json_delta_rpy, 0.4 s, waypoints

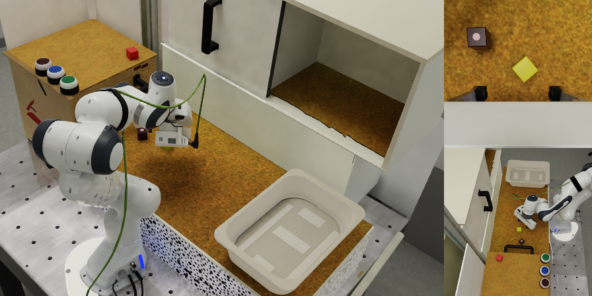R 153 -322 111, 21 -20 -96, -66 -75 1, 79. Camera -886 638 1258, 47 -59 -65, -74 -67 6

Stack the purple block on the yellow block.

{"arm": {"position": {"x": 111.5, "y": -2.5, "z": -55.1}, "rotation": {"roll": -2.7, "pitch": -4.5, "yaw": 3.4}, "grip": 1.00}}
